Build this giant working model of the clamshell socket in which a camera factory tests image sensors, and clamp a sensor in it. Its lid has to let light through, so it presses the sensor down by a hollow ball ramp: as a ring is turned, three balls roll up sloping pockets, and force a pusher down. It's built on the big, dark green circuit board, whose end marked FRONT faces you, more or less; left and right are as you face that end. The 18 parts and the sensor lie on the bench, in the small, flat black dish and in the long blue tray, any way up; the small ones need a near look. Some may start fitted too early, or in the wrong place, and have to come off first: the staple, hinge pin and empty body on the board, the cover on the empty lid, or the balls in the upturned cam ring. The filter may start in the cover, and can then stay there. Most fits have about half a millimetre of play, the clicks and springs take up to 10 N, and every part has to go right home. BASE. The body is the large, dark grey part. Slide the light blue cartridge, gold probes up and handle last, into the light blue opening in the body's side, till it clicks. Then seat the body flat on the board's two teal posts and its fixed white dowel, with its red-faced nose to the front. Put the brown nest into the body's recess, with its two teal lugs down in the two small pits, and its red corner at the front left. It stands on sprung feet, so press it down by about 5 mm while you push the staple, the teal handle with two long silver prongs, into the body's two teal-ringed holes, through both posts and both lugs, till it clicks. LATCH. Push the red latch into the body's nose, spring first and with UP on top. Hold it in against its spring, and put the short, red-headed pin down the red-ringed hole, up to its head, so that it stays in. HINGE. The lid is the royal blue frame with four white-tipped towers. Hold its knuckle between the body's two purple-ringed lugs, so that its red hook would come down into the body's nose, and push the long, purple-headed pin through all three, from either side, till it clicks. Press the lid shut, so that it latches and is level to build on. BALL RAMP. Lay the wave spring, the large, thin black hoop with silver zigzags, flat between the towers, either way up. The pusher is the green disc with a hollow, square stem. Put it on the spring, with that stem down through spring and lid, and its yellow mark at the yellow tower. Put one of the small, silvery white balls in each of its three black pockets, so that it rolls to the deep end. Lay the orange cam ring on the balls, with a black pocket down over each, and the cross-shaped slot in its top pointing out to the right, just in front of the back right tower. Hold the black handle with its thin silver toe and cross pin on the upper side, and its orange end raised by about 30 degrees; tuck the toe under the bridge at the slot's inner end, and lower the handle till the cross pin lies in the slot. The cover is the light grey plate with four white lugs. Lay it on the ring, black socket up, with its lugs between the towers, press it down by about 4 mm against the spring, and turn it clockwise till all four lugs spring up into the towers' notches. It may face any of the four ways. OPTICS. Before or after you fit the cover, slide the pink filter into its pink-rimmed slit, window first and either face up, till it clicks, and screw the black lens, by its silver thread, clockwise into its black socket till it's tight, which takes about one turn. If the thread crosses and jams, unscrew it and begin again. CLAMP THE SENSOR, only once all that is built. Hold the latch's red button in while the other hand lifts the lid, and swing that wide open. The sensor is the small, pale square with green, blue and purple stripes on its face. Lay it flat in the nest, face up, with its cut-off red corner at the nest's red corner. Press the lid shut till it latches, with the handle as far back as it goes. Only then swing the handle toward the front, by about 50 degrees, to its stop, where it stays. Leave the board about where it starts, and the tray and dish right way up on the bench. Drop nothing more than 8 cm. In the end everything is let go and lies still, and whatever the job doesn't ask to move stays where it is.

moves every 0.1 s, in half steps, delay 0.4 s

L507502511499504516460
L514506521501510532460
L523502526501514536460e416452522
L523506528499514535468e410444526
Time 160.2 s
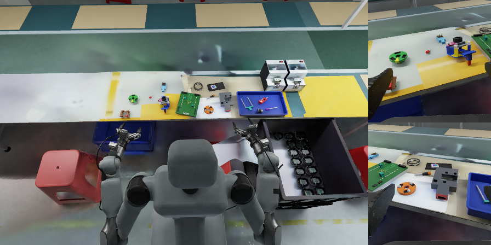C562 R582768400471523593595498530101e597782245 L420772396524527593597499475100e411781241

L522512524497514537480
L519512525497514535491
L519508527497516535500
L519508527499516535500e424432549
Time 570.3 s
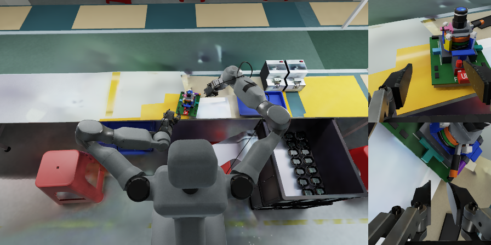C562 R534780455462589523457461582022e606704361 L482778423519544588598499479060e386707347

R498508520484518512500
R495506517486516510500
R498506514484514510500
R496506513485512508500
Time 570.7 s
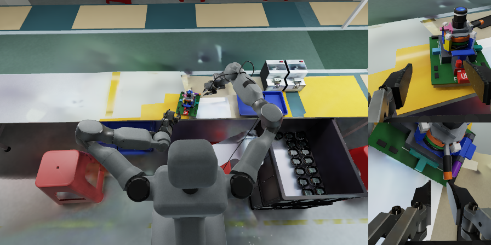C562 R531782459453587515476471593022e601709366 L482778423519544588598499479060e387707347

R497508516487514508500e470504516
R498506512489512507500e476500511
R508508507494506500500
R503502503
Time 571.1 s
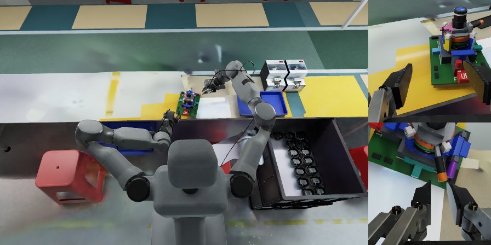C562 R530783462449585510488481597022e595712370 L482778423519544588598499479060e387707347

hold
R501504498
R501502496
R501502496
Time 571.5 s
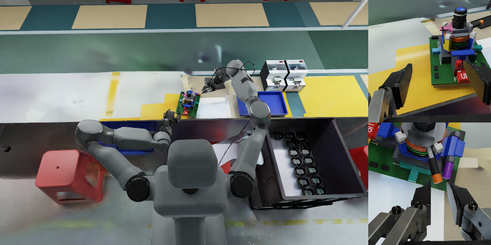C562 R529783464446584509495486599022e591713372 L482778423519544588598499479060e387707347

hold
hold
hold
hold
hold
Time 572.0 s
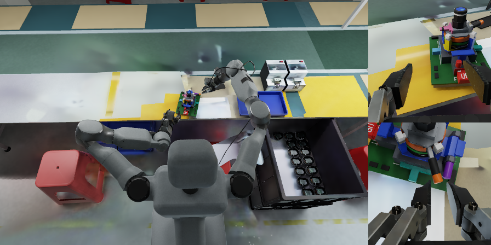C562 R529784464446584508495487599022e591713372 L482778423519544588598499479060e387707347

R489518503502500501500
R478534504
R477536499
R479526500
R484520503
R486522504
R489514507501494498500
R492504512500490500500
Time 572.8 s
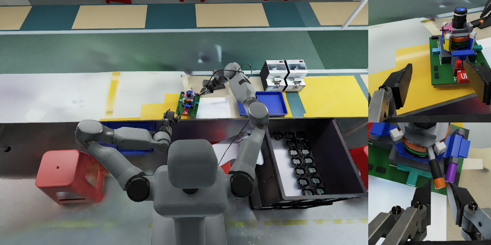C562 R526789464446583509495486599022e590715372 L482778423519544588598499479060e387707347

R498498514
R505500510e496494501
R506498494501510498500
R512498483502518494500
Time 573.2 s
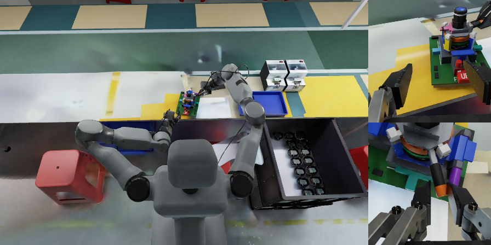C562 R523793464446584506491487599022e587717374 L482778423519544588598499479060e387707347

R506496468499518497500
R497498463494516498500
R490498463494516498500
R490496465494516498500
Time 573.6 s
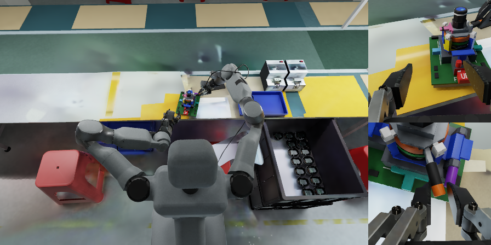C562 R524793465447584510497487599022e587716374 L482778423519544588598499479060e387707347

R489496463494516498500
R485496466496516499500
R484496466496516501500
R481496467493516502500
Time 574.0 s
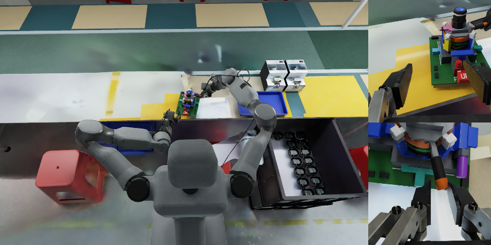C562 R526793459450585515512490599022e598712368 L482778423519544588598499479060e387707347

R479494468495516503500
R478494470495518503500e517480485
R482494478497508503500e504472493
R487498481498506499500
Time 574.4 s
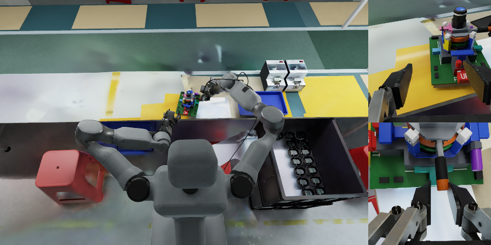C562 R525793453454587518526494596022e605710364 L482778423519544588598499479060e387707347

R488498486497512501500
R485496483499510504500
R488496490e495470496
R487498489499504502500e487458500
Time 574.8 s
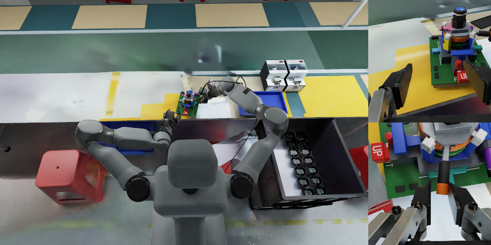C562 R522793449455587521538497592022e608708361 L482778423519544588598499479060e387707347

R494498494501508496500
R491498489501508498500
R486498485500508500500
R488496490e492476498
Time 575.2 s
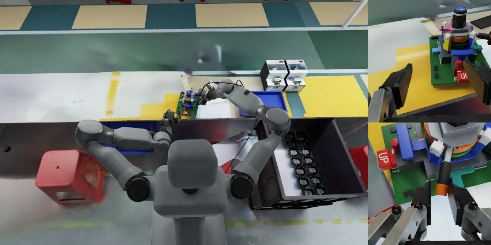C562 R520793446454586522543500590022e609706360 L482778423519544588598499479060e387707347

R488498490e489474501
R493498496
R493498496
R491498495
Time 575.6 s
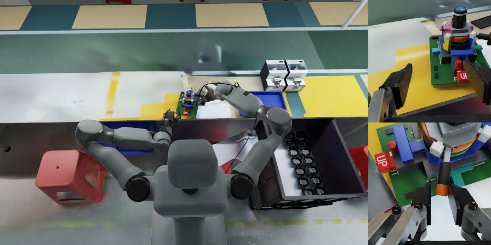C562 R520793445457586526550499587022e609703359 L482778423519544588598499479060e387707347

R491498495
R493498496
R493498496
R493498496
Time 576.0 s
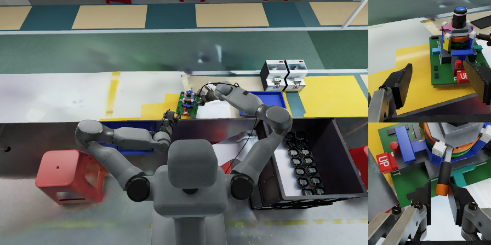C562 R519793445457586526550498587022e608700359 L482778423519544588598499479060e387707347

R498498499499490502500
R503498505497480501500
R505496506498488499500e477472507
R505492504e483466501
R518468497
R530448491
R535438490
R538440493e508446467
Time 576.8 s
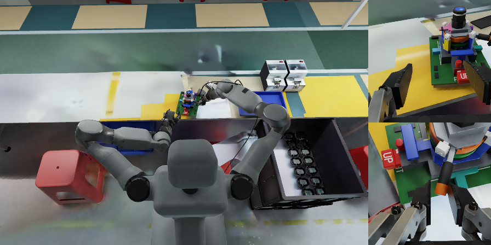C562 R520792445454587521542500591022e605697360 L482778423519544588598499479060e387707347

R529464501e500456479
R520488508
R508504507
R508502507
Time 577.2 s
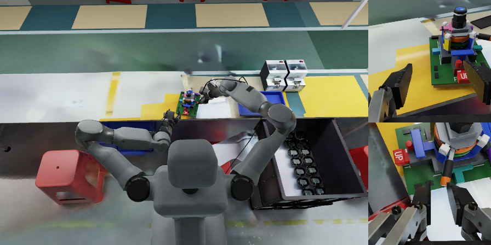C562 R524781441453586520541501591022e607690356 L482778423519544588598499479060e387707347

R508500509
R508500507
R506500506
R503500503
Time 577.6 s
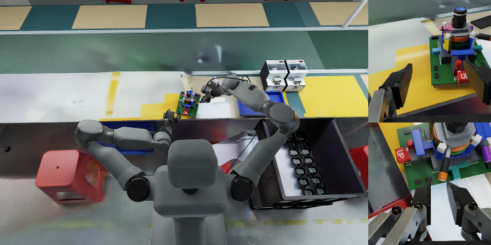C562 R525779441454587521541500591022e607686354 L482778423519544588598499479060e387707347

hold
hold
hold
hold
hold
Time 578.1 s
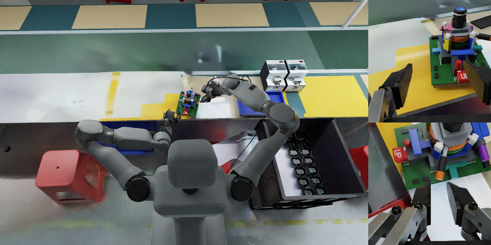C562 R526779442455587521542499591022e607686354 L482778423519544588598499479060e387707347

hold
hold
hold
hold
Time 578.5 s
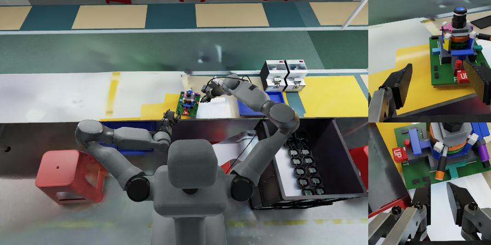C562 R526779442455587521542499591022e607686354 L482778423519544588598499479060e387707347

hold
hold
hold
hold
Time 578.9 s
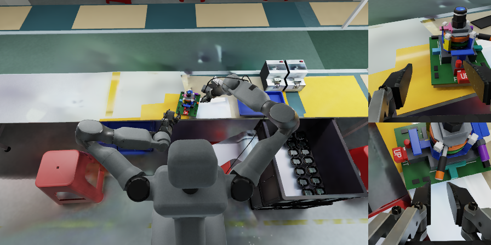C562 R526779442455587521542499591022e607686354 L482778423519544588598499479060e387707347

done
